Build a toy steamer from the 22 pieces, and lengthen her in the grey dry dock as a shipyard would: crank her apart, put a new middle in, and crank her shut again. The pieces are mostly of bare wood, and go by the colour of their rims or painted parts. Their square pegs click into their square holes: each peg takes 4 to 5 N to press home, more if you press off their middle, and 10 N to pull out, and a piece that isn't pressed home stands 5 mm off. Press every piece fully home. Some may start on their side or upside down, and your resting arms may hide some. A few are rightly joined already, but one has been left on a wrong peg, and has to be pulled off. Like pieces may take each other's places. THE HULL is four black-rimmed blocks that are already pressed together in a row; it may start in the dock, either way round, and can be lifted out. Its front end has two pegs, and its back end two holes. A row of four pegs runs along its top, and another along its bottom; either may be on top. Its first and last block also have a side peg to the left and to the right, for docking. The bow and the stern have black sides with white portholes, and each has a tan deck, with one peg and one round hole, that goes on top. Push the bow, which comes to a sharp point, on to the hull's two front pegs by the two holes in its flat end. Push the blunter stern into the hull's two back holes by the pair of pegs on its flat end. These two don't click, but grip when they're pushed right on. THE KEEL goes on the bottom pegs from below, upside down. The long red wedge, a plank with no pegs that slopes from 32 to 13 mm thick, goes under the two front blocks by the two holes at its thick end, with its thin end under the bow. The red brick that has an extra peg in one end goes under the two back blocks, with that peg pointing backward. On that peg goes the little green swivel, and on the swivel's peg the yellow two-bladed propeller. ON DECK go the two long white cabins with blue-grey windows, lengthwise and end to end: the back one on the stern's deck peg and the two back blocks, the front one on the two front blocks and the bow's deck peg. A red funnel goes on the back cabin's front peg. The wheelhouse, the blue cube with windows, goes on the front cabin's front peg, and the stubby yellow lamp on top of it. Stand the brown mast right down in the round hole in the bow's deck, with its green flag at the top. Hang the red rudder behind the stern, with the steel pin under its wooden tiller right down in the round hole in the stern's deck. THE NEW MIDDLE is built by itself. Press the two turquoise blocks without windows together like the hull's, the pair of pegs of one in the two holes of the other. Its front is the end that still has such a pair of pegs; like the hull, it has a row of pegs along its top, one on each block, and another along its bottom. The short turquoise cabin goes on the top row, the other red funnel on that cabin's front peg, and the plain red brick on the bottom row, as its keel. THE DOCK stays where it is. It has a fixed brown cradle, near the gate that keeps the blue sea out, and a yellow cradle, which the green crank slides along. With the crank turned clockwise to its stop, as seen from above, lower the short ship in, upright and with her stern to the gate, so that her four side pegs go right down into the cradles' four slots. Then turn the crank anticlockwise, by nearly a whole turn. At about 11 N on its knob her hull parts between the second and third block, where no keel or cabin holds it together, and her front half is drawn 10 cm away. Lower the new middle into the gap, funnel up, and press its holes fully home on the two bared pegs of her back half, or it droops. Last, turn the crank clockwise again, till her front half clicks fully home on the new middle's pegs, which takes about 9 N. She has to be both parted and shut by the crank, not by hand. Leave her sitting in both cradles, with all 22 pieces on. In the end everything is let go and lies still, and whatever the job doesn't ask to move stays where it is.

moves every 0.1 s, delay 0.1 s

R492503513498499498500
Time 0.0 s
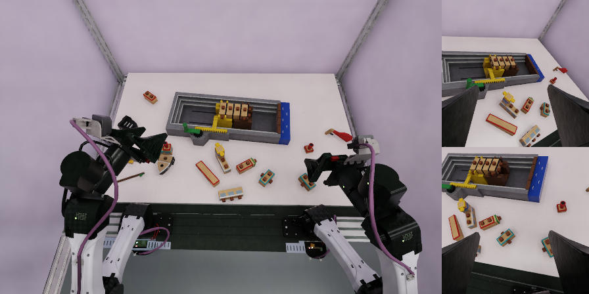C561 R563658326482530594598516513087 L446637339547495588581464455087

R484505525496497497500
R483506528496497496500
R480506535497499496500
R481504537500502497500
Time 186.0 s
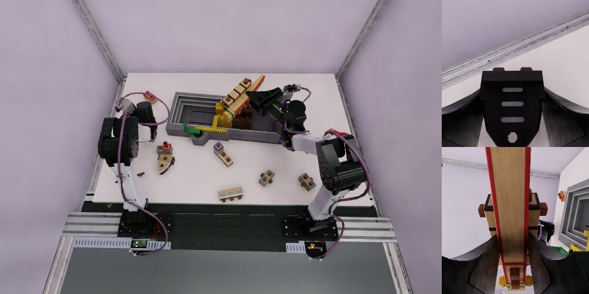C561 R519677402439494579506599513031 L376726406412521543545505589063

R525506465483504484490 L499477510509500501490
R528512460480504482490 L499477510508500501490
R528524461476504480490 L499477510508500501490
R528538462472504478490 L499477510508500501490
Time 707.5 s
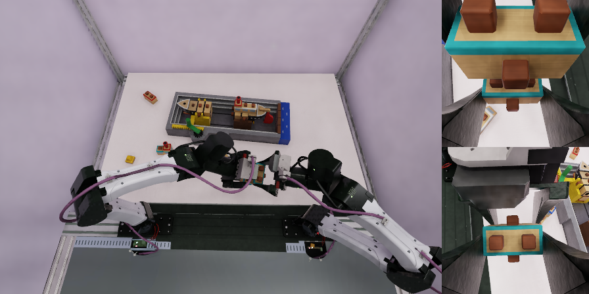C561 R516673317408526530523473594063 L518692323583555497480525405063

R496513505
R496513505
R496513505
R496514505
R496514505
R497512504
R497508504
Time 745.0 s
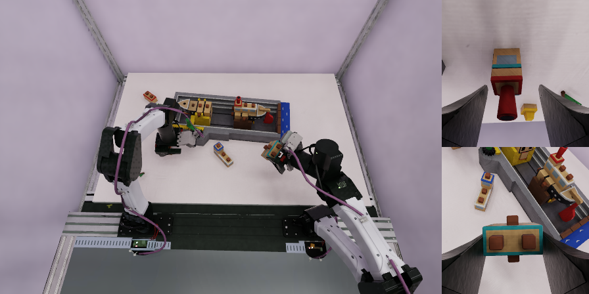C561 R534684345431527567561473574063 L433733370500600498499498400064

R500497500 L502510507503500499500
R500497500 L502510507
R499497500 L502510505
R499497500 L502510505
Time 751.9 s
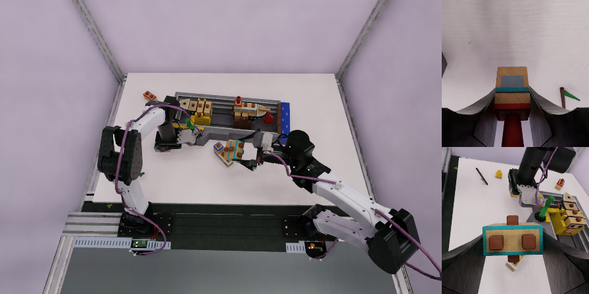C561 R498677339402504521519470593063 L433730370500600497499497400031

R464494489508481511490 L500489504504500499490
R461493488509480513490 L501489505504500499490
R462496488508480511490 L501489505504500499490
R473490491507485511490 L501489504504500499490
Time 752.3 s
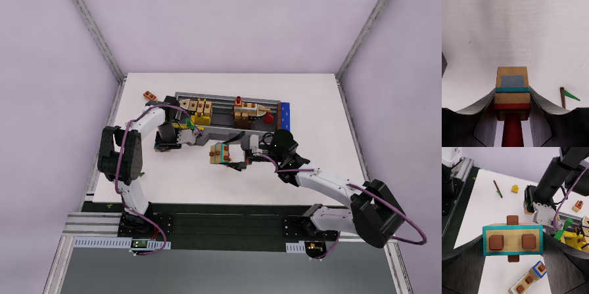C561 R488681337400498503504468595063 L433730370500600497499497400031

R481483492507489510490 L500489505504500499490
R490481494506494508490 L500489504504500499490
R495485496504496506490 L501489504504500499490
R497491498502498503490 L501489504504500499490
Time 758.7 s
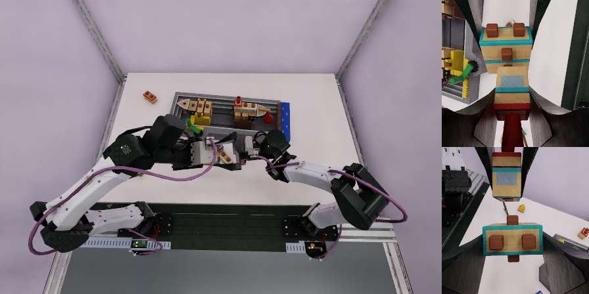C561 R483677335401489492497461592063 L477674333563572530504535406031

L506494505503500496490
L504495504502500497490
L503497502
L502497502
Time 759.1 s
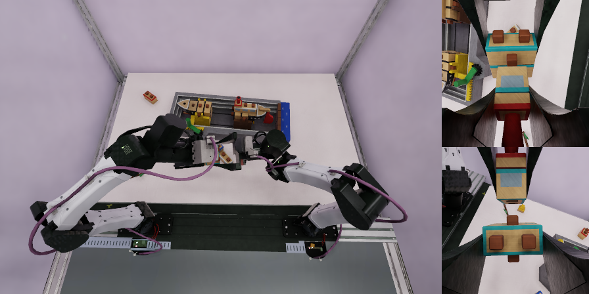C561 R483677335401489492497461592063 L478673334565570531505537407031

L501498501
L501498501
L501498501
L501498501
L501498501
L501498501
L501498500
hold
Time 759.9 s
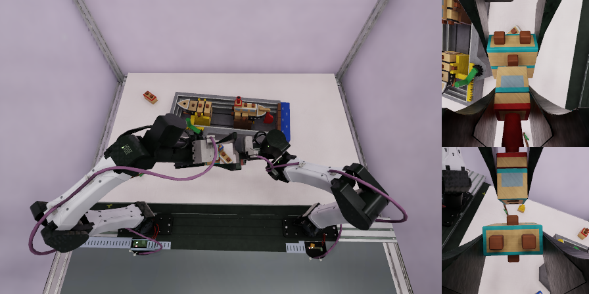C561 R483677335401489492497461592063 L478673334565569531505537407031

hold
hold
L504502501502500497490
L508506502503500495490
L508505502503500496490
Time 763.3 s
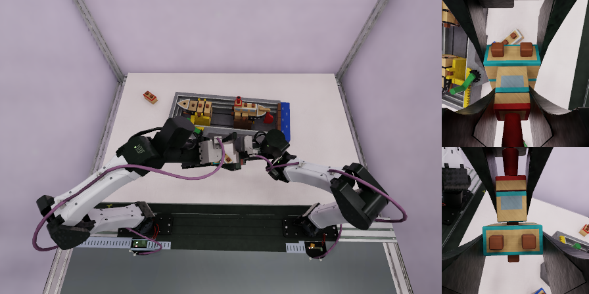C561 R483679336401491494498463593063 L482678337565570532506536407031

R499495498 L502507501498500503490
R499494498 L502507501498501502490
R499494498 L502506501498501502490
R499494498 L502506501498501502490
R499494498 L502506501498501502490
R499494498 L502506501498501502490
R499494498 L501506501498501502490
R499494498 L502506501498501502490
R500494498 L502506501498501502490
R500494498 L502506501
R499494498 L501506501
R499494498 L502506501
R500494499 L502506501
R499476492508497507490 L500513500497501502490
R498457485515494513490 L499519500496502501490
R499439477522492518490 L498527499494502503490
R500422469528489524490 L498534498492502506490
R501416466531488526490 L497535497491502509490
R502418469530489525490 L496534498491501510490
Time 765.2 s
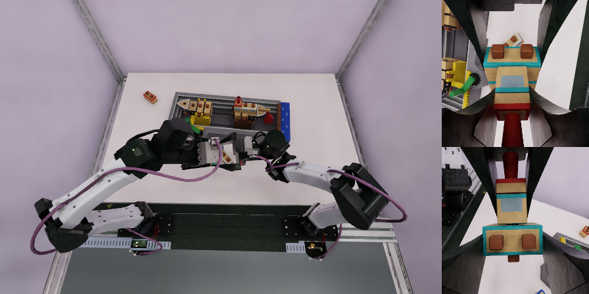C561 R483678335401490493497462593063 L483678336568566531507537407031

R503420469529490524490 L495533498491501510490
R503420469529490524490 L495533498491501510490
R503420469529490524490 L495533498491501510490
R503420470529490524490 L495533498492501510490
R503420470529490524490 L495533498492501510490
R503420470529490524490 L495533498492501510490
R503420469529490524490 L495533498492501510490
R503420469529490524490 L495533498492501510490
R503420470529490524490 L495533498492501510490
R503420469529490524490 L495533498492501510490
R503420470529490524490 L495533498492501510490
R503420470529490524490 L495533498492501510490
R500500500500500500490 L500500500500500500490
hold
R500498499
R500497498 L500504502
R500497498 L500503502
R500497498 L500501500500500500490
R500497499 L501500499
R500497499
R500497499
R500497499
R500497498
R500497499
R500497499
R500497499
R500497498
R500497499
R500497499
R500497499
R500497499
R500497499
R500497499
R500498499
R500499500
R500500500500500500490
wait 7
L500500500500500500514
L500500500500500500507
L498499500500500500523
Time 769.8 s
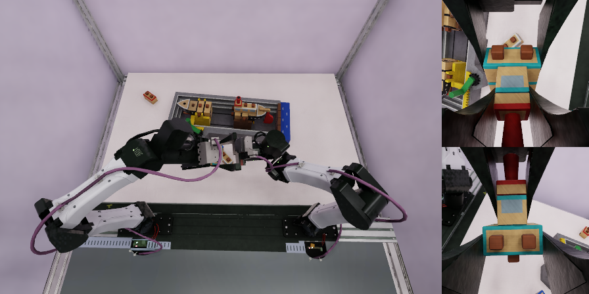C561 R483677334401489491496462592063 L483679336568566531507536407040

R500502502 L494498498500500500514
R500502502 L486495496500500500512
R500502501 L479493495
R500502501 L479493493
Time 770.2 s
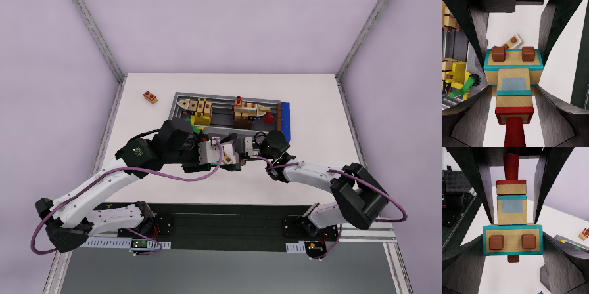C561 R483677334401489491496461592063 L482678337568566532509537407053

R501503502 L477493491
R501504504 L479495489499504502500
R501504504498502498490 L480496489499504502500
R501504504498502498490 L482496489499504502500
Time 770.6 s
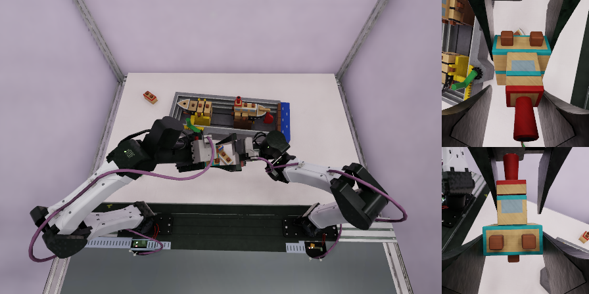C561 R483677333401489490495460592063 L477677337568566534510537408053

R501504504498502498490 L484494488499504501500
R501504504498502498490 L486493489499504501500
R501504504498502498490 L486492490500503501500
R501504504498502498490 L486491490500504500500
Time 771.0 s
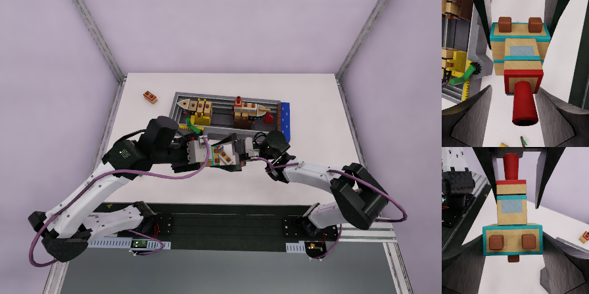C561 R483677333401489490495460592063 L474677336567567532509536407053

R501504504498502498490 L487490490501503499500
R501504504498502499490 L489489490501503499500
R501504504 L493490490501504499500
R500503504 L494492491500504500500
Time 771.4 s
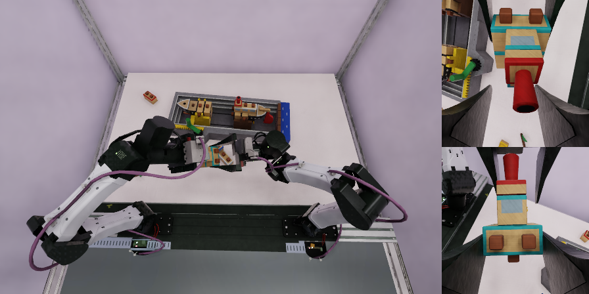C561 R483677333401489490495461592063 L472677336567567533510536407053

R500503503 L495492492500504500500
R500503503 L495492492500503500500
R500503503 L495491493
R500503503 L495491493
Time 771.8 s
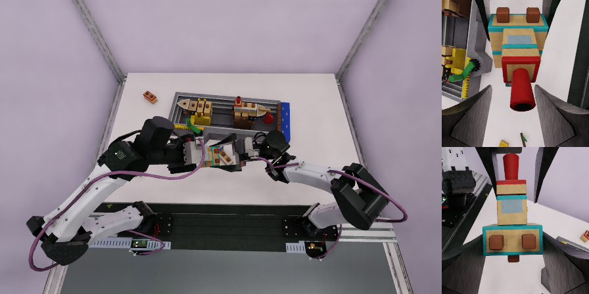C561 R483677333401489490495461592063 L472677335567567532509536407053

R500503503 L495491493
R500503503 L495491493
R500503503 L495491493
R500503502 L495491493
R500503501 L496491494
R500503500 L497493496
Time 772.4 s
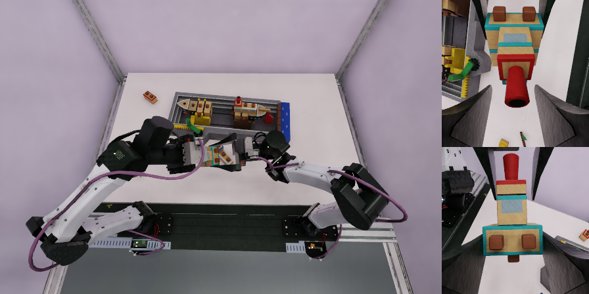C561 R483677334401489491496461592063 L472676335567567531508536407053

R500503500 L498496497
R500503500 L499499498
R500503500
R500503500
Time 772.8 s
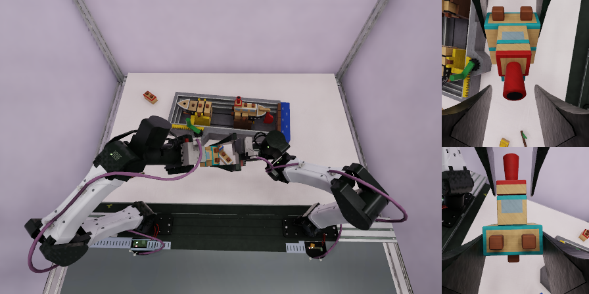C561 R483677334401489492496461592063 L471675334568567531507536407053

R500503500
R500503500
R500503500
R500503500
R500503500
R500503500
R500503500
R515503503500503499490
R530503505500506499490
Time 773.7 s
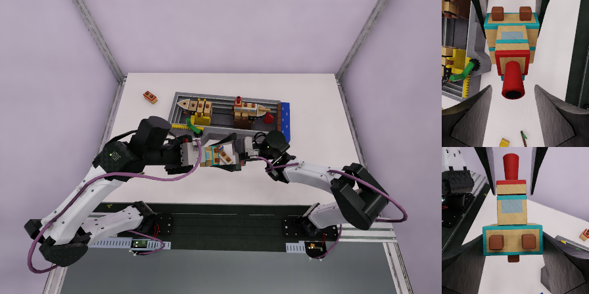C561 R483678334401489492496462592063 L471675334568567531507536407053

R530501505500506499490
R534494507502507501490
R534493509502507501490
R538500512500508499490
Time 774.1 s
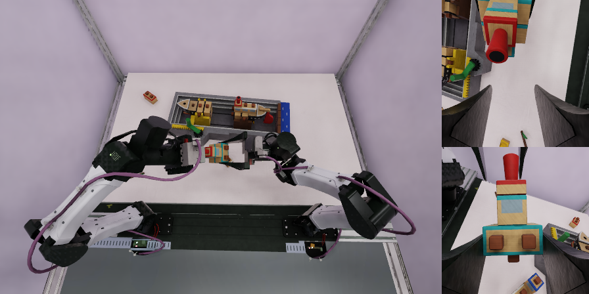C561 R493678338401489502506462592063 L471675334568567531507536407053

R539500520499510499490 L497499506499496499508
R534499523499510499490 L494498512499493499508
R532501526499511499490 L491497517498490498506
R521504516498507498490 L495499513498492499500
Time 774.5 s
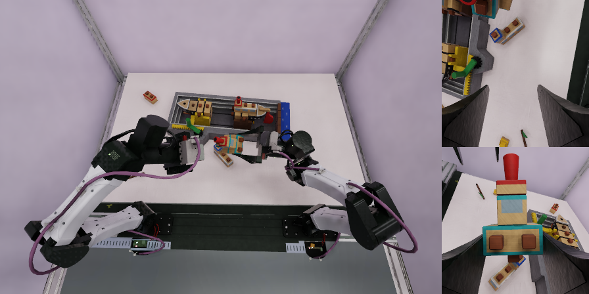C561 R505677348402488517521461590063 L469674336567566535512537408061

R517503520498507499490 L494500517497490498500
R514502525499507499490 L492499520496487497500
R516501532499509499490 L489498526496484497500
R512498542500510499490 L487496532496480495500
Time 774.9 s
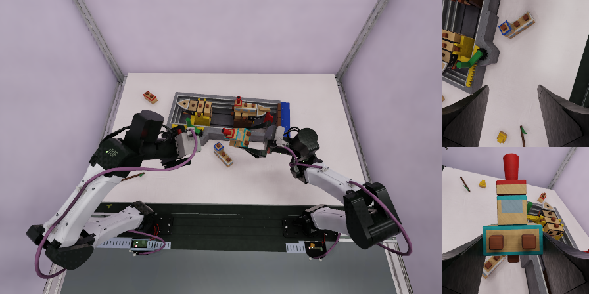C561 R510680355404491527529464589063 L465673342563566541523535409061

R506489546503509500490 L487496536496478495500
R502483537505506501490 L491497529497482495500
R502484529506505501490 L489497533498481495500
R502485520507504501490 L486495536499478495500
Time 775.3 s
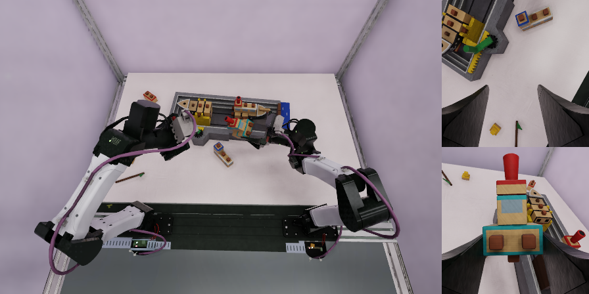C561 R512682366406493534535467588063 L462674350558567547538529412061

R500482514507502501490 L480495544500473495500
R500481512508502501490 L479497548500471495500
R500481508508501501490 L478499548500470495500
R500483507507501501490 L477499549501469495500
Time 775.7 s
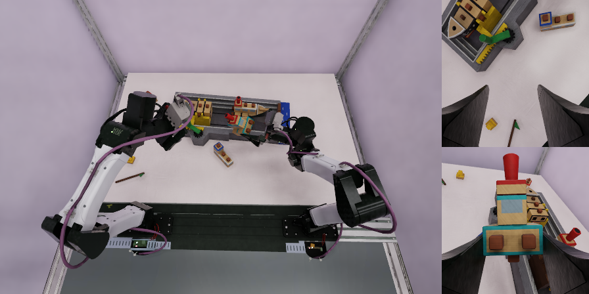C561 R512682367407492536536467587063 L456674362547566558559525423061

R500483507507501501490 L476499550502469495500
R500483506507501501490 L475501550502468495500
R500483506507501501490 L474503550503468495500
R500484506507500500490 L474504550503468495500
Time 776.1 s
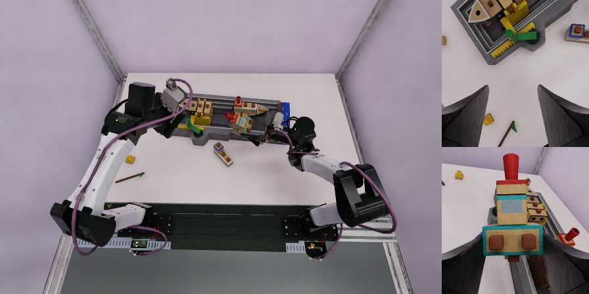C561 R512682368407492536537467587063 L449676375533566567578521441061

R500484506507500500490 L473506550504468496500
R500484505507500500490 L473506550504467496500
R500484505507500500490 L472508550505467496500
R500484505507500500490 L472510550505467496500
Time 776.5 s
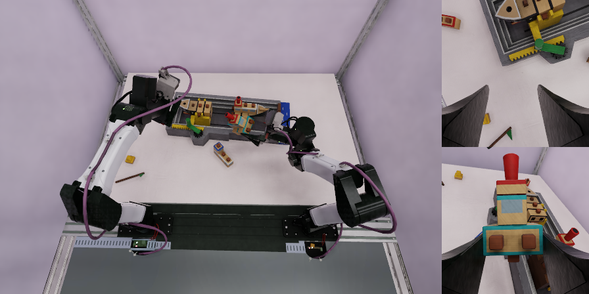C561 R512682368407492536537467587063 L442680388516567572591518463061

R500484505507500500490 L477505538506474497500
R500484505506500501490 L477507537506474498500
R500484505506500501490 L477508537506473498500
R500486504506500500490 L480505533506477498500
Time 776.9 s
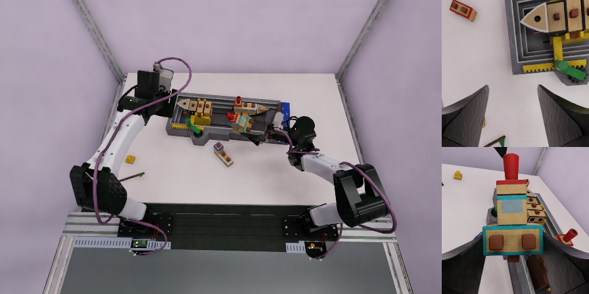C561 R512680368407491536537466586063 L437685398502567575597516483061

R500489504505500500490 L477512536505475498500
R500489504505500500490 L475514535505474498500
R500489503504500500490 L478510533506477498500
R500490503504500500490 L476514534506475498500
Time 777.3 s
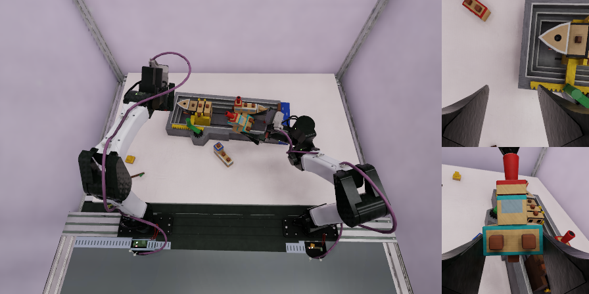C561 R512680368407491536537465586063 L431690407490567574599514501061

R500490503504500500490 L475516534506474498500
R500490503504500500490 L478512532506476499500
R500490503504500500490 L476516534506475499500
R501490503504500500490 L475519533506475499500
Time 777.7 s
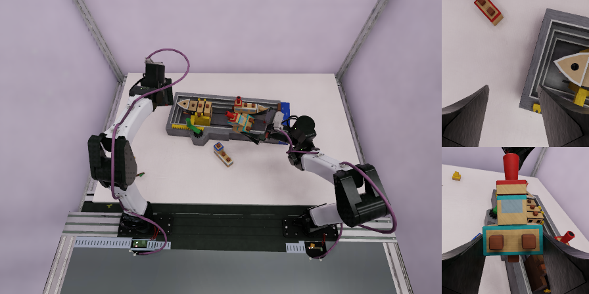C561 R512680368407491536537465586063 L427697415478567571598512518061

R501492502503500500490 L476517531506476499500
R501495501 L474521532506475499500
R500498500 L474522531506474499500
R500498499 L476520530506476499500
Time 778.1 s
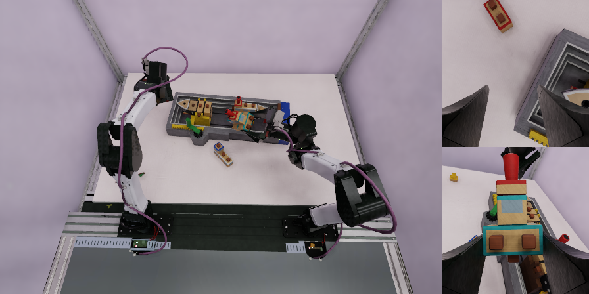C561 R512678369407490536537463585063 L422704424468567567593509536061

R500498499 L475523530506475499500
R500498499 L474525529505475499500
R500498500 L475523526505476500500
R500498500 L475525522504477500500
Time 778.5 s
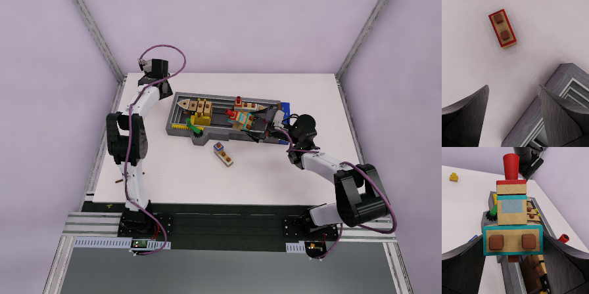C561 R512678369407490536537462585063 L417711434459566563585503552061

R500498499 L476525516502478501500
R500498499 L478522514502480501500
L480517509501483502500
L482516504501484503500
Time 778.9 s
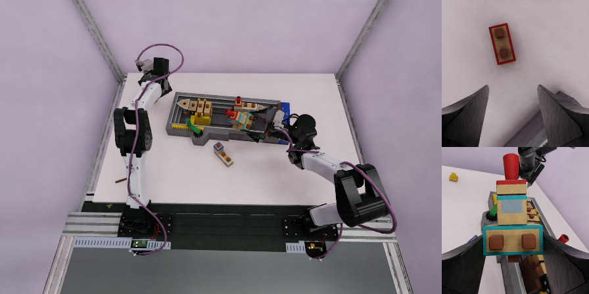C561 R512678369407490536537462585063 L413718441452566558577500564061

L483513502500486503500
L484512503501487503500
L484512502500488503500
L483512500499489504500
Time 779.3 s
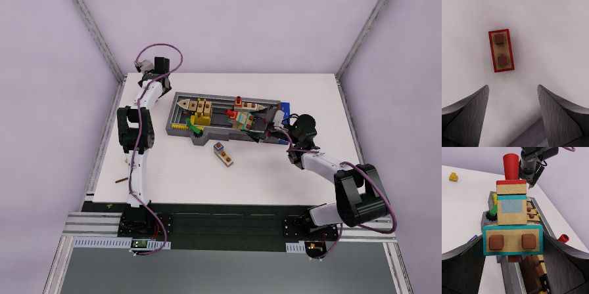C561 R512678369407490536537462585063 L412720443450566556573498569061

R500498499 L484511499499490504500
R500498499 L485511498499490504500
R500498499 L486511499499490504500
L486510499499491505500
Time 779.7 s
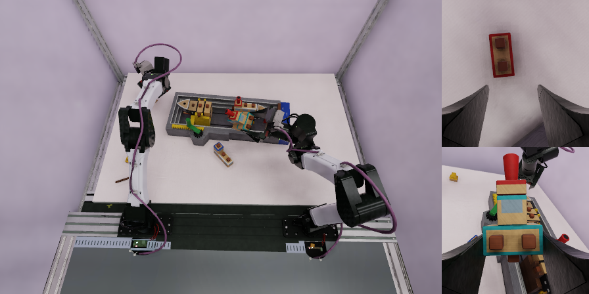C561 R512678369407490536537462585063 L411722445448567554570497572061

L487508497499492505500
L487507494499493505500
L488505494499493505500
L488505494499493505500
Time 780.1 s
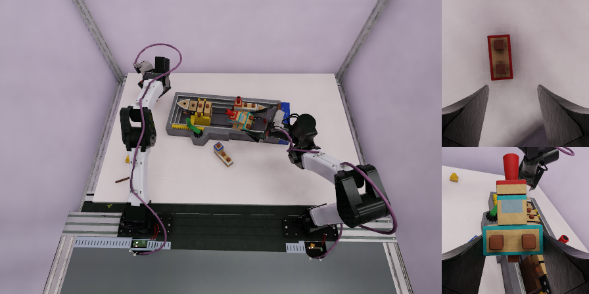C561 R512678369407490536537462585063 L410723445447567553569497573061

L488505494499493505500
L488505495499494505500
L488505495499494505500
L488504495499494505500
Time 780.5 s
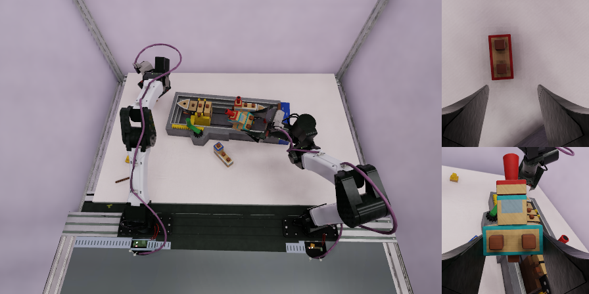C561 R512678369407490536537462585063 L410723445447567552568497573061

L488505495499494505500
L488504495499494505500
L488504495499494505500
L488504495499494505500
L488505495499494505500
L488504495499494505500
L490505496499495505500
L491505496499495504500
L491505496499495504500
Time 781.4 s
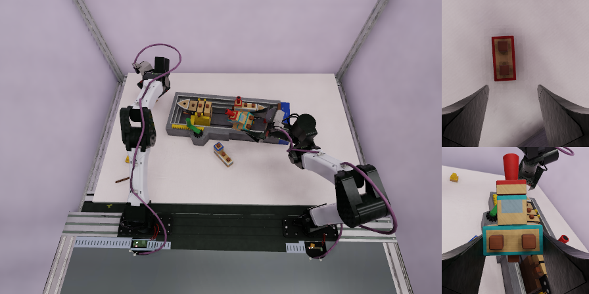C561 R512678369407490536537462585063 L409723445446566552567497574061

L492505496499496504500
L492504497499496504500
L492503497500496504500
L492503497500496504500
L492503497500496504500
L492503497500496504500
L492503497500496504500
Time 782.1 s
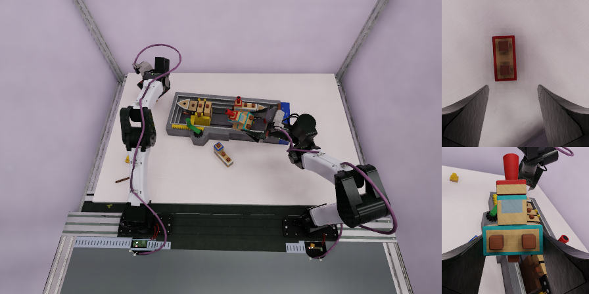C561 R512678369407490536537462585063 L409723444445566551567498574061

L493504497499497503500
L495504498499498502500
L497505498
L498506498
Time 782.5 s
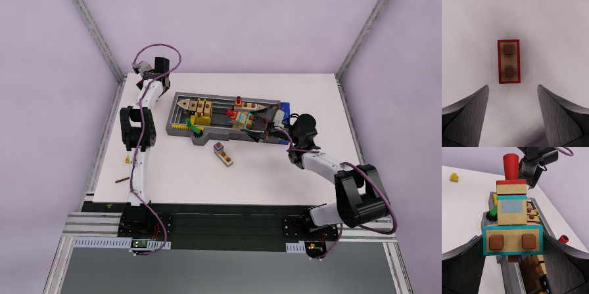C561 R512678369407490536537462585063 L407723444442564550565499576061

L499506498
L499506498
L499506498
L500506499
L500506499
L500505499
L500504499
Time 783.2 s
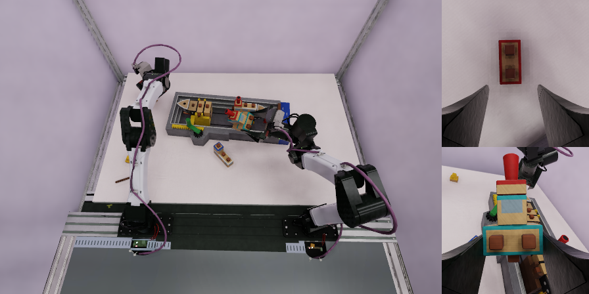C561 R512678369407490536537462585063 L407723444442564550565500576061

L500503499
L500503499
L500502499
L500502499
L500502499
L496508501
L492513504499499500500
L488518507
L486520509
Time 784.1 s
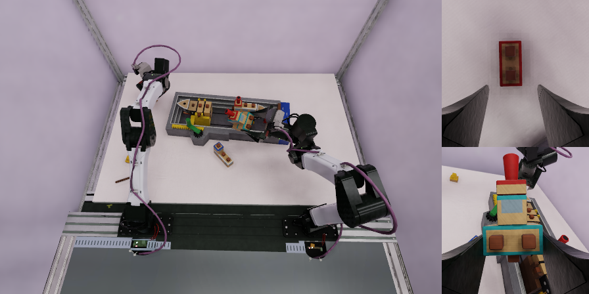C561 R512678369407490536537462585063 L405727444441565548564501577061

L488513512
L494500513503501500500
L497493514504502500500
L499491514504502500500
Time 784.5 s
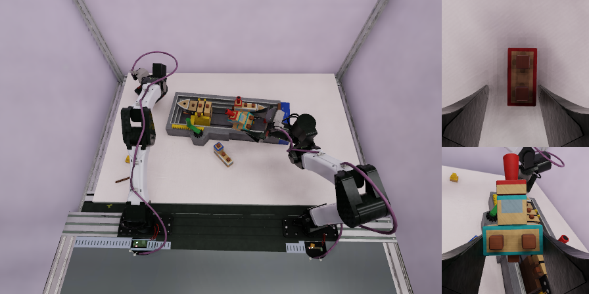C561 R512678369407490536537462585063 L401733445440566545562503579061

L498494514503502500500
L496498512502502500500
L496499509
L497499508
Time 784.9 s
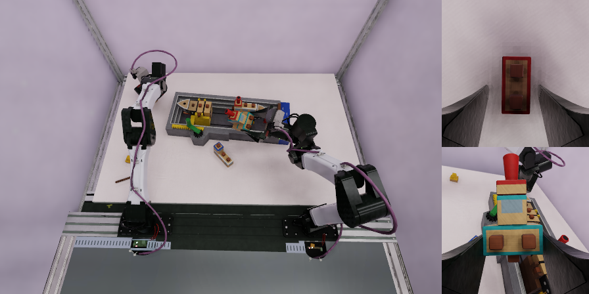C561 R512678369407490536537462585063 L400734447440565546561502579061

L498496510502503500500
L499496509502503500500
L500496508501503499500
L501496507501503499500
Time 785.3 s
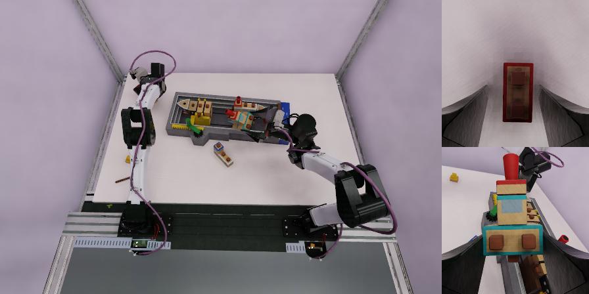C561 R512678369407490536537462585063 L399735448439564546561501579061

L502496506501503499500
L503496504500503499500
L504496504500504499500
L504496504500504499500
L504496504500504499500
L504496504500503499500
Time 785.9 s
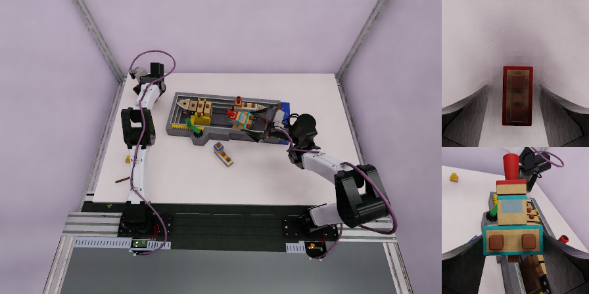C561 R512678369407490536537462585063 L398735449439564547561501579061

L504496504500503499500
L504496504500503499500
L504496504500503499500
L504496504501503499500
